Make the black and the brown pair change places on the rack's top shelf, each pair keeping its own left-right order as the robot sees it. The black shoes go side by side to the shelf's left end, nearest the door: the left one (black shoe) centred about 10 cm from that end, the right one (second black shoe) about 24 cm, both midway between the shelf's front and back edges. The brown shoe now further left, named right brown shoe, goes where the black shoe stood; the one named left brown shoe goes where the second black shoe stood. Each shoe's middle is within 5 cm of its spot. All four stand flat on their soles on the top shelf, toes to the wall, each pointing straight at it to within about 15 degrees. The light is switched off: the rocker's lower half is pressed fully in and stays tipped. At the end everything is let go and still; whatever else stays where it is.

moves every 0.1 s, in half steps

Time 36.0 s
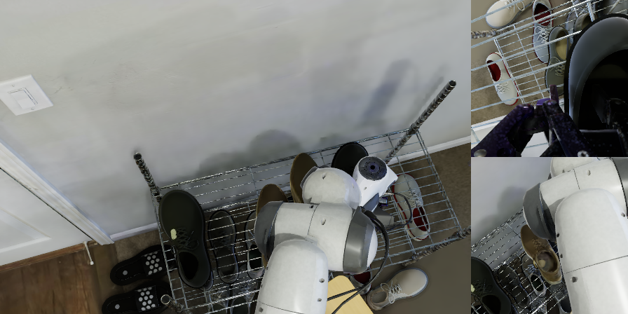C569 R597875350515599497402516510040e535724298

R507510518
R507512516
R505512512
R505510508
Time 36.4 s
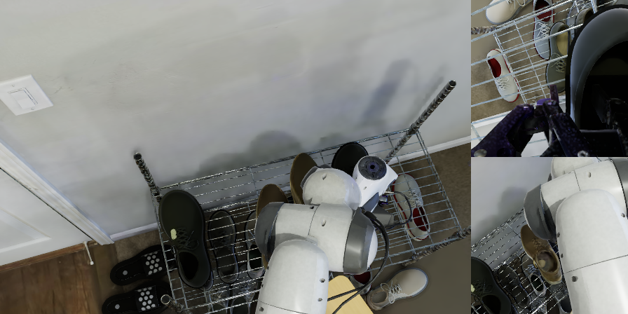C569 R597876352516599498402516511040e536726298

R502506504
hold
hold
hold
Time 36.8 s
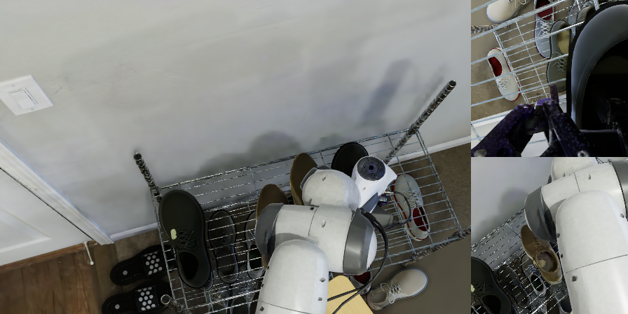C569 R598877353517599499402517511040e536727298

hold
hold
hold
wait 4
R498498498498502500461
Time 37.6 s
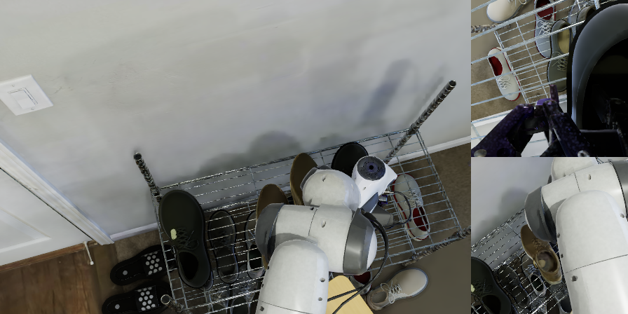C569 R598877353517599499402517511038e536727298

R498498496498502500461
R498498496498500500464
R498498498498500502475
R498498498498500502485
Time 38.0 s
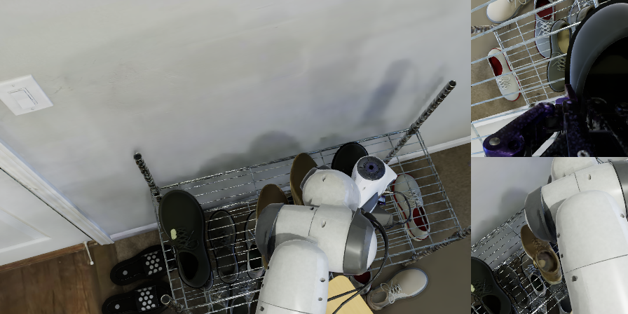C569 R598877353517599499402517511008e536727298

R500496496498500500492
R495480490498500500493
R491462485498500500493
R489428481
R489396483
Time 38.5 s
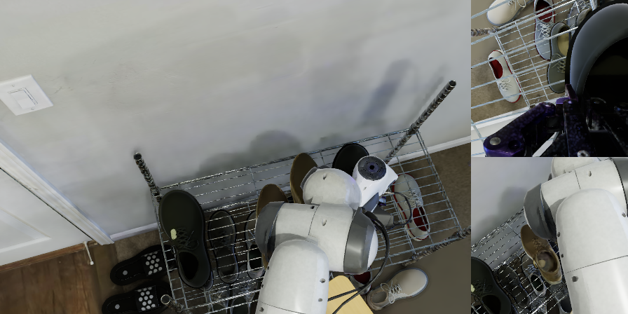C569 R597874351516599498402517512007e536723298

R489364489
R491342491
R496342496
R498352500
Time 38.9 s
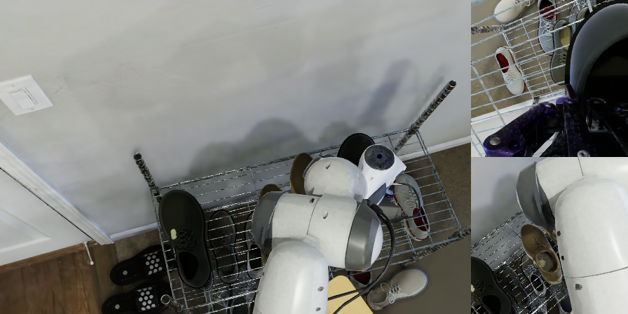C569 R598856353517599499402517513007e534708298

R498396496
R495436490
R495468486
R495486486
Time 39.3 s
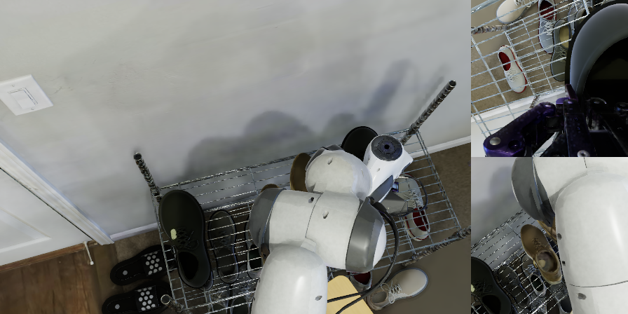C569 R598847353516599498402516513007e532700296

R497488490
R500486496
R500484500
R500484502
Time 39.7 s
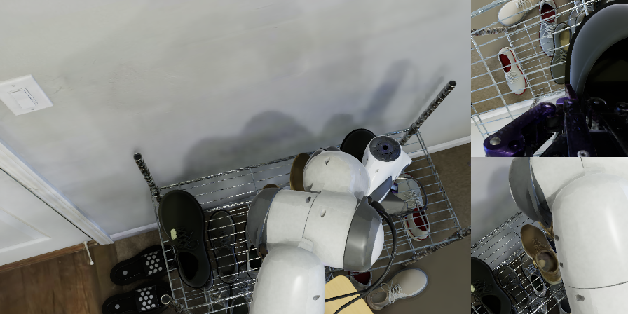C569 R598847352516599497402517511007e531700296

R500488502
R500494502
hold
hold
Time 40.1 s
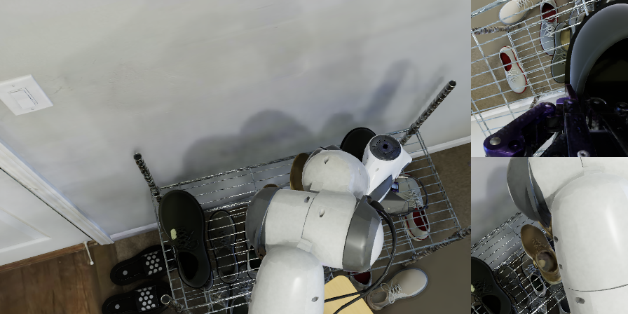C569 R597845352517599497402517511007e531698296

R502504500
R502504502
R502502504
R502502504
R502502504
R502504502
R500504502
hold
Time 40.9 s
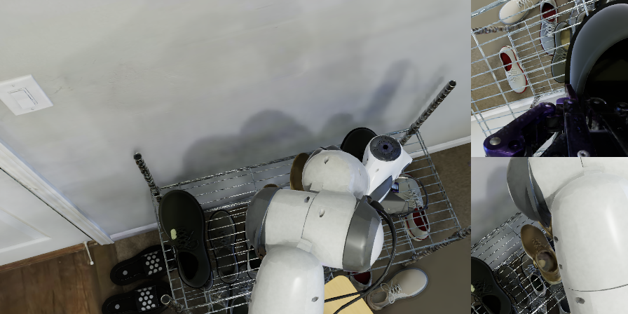C569 R598845352517599498402517511007e531698296

R467500490502498502494
R434498479502494502494
R387492462500488502494
R348484451500484502494
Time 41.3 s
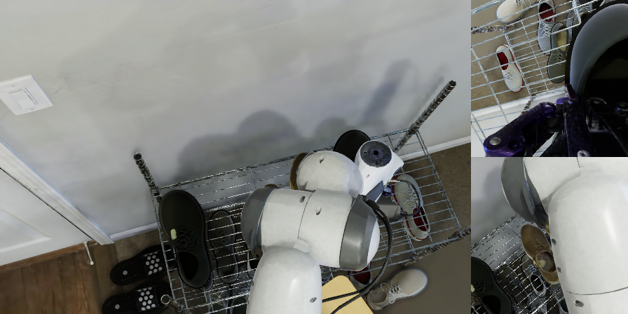C569 R593846350517598499402517509007e529697296

R324474445500478502494
R315466437500476502494
R315462433500474502494
R321460431500472504494
